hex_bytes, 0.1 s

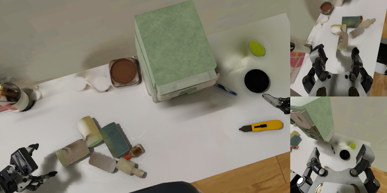R 369 978 279, -60 30 74, 78 1 63, 120. L -292 1084 68, 62 56 55, 61 11 -79, 81. Camera 1213, 0 97 23, 100 0 0

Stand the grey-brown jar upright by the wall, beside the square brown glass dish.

8008008008008008000007CE82E83A73886E7FE520
